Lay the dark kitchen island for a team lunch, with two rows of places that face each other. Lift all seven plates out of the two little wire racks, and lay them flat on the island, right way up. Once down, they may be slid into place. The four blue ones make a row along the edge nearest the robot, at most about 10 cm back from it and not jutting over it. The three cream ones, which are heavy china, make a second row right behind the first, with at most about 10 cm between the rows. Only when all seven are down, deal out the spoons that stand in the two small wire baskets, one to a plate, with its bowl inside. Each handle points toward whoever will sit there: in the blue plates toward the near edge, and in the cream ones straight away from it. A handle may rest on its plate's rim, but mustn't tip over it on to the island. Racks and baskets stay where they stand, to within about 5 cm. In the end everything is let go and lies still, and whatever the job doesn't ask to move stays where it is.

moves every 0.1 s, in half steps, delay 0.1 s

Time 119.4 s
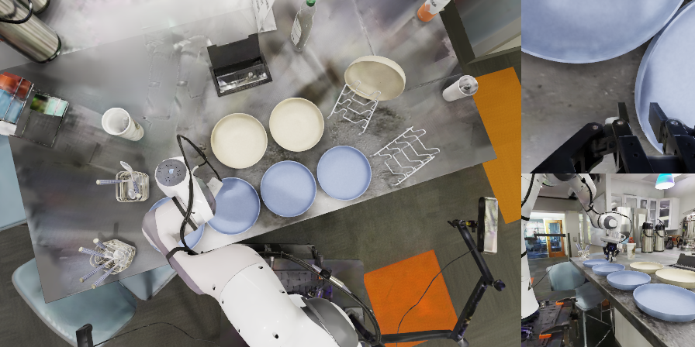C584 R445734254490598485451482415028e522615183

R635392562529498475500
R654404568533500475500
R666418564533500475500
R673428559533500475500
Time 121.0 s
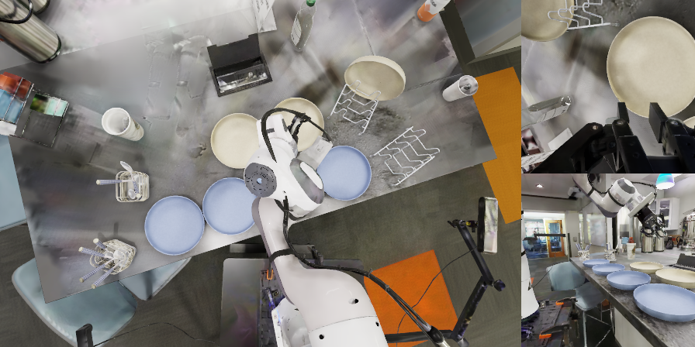C584 R538691308536577553463564433028e543603166

R652468558529494490500
R651474564527494490500
R649476572527494490500
R646480583525492492500
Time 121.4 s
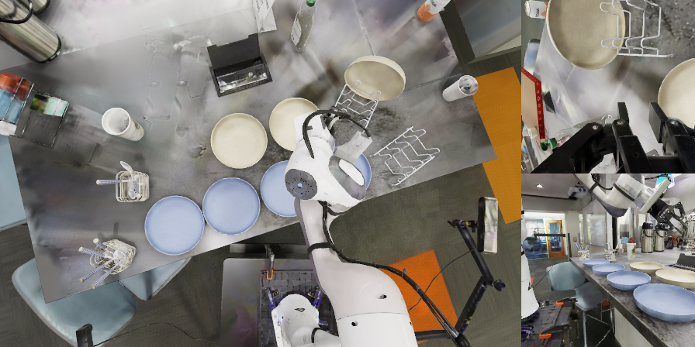C584 R563684317541564565470577443028e547603168

R645482589523492492500
R641488592521490495500
R640490596519490495500
R619500591516488496500
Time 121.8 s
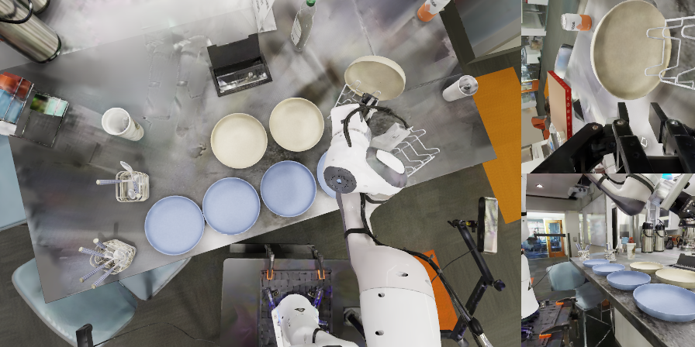C584 R587679327543553573475585453028e551607177

R600506588514488498500
R563514571510490498500
R535516557506490501500
R512512541504492501500
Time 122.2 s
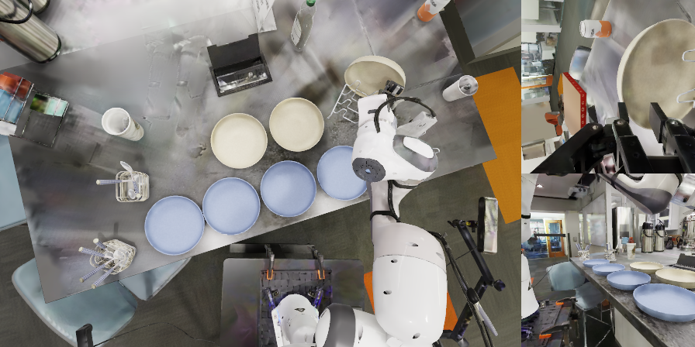C584 R602679337542548577479588457028e555614187

R502506526503492504500
R500502514503494504500
R503502506503494504500
R502502502501496504500
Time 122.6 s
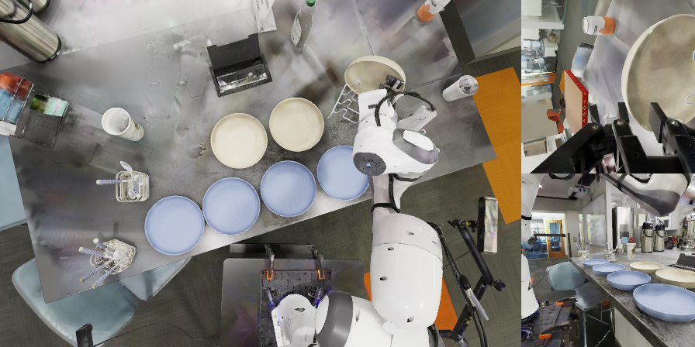C584 R603680341542546578480589458028e556617191

R504504501501496506500
R502506502
R502506502
R500504502
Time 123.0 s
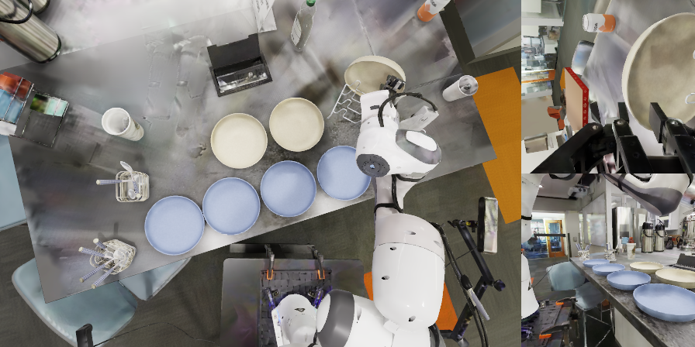C584 R603680341540547579480588458028e557617191

R496502503
R496500503
R496498503
hold
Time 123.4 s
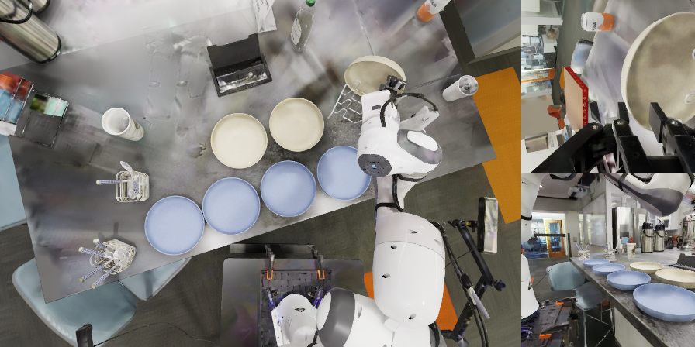C584 R604680341539547579479588458028e557617192

hold
hold
hold
hold
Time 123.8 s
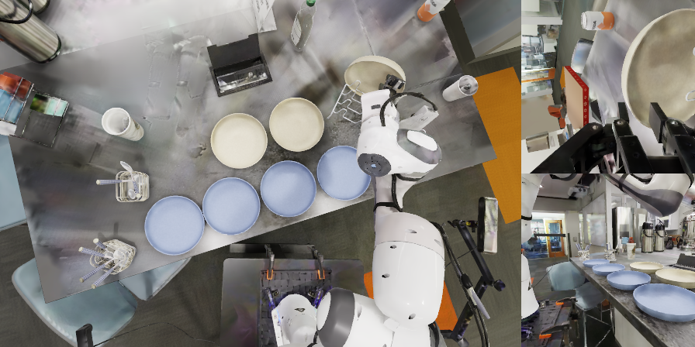C584 R603680342539547579478588458028e557617192

hold
hold
hold
hold
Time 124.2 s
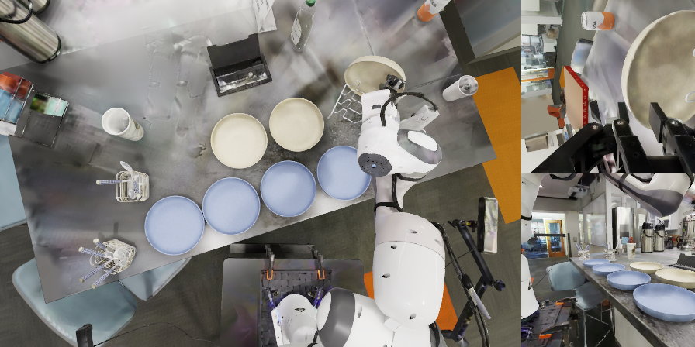C584 R603680341539547579479588458028e557617192

R505506507
R513512518
R524524541
R534536562498502498500
R540544579
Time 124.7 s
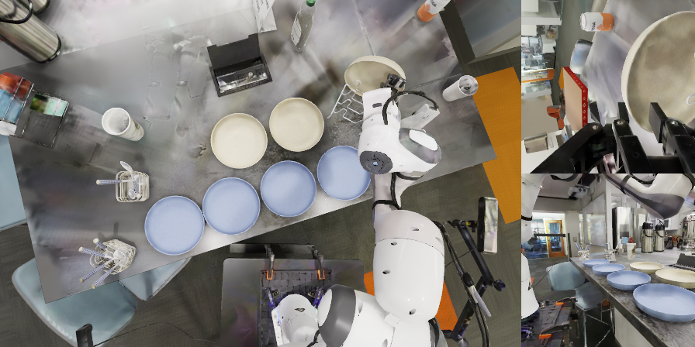C584 R605682343539547579478588458028e558620194

R544550586
R541546583
R536538577
R528526565
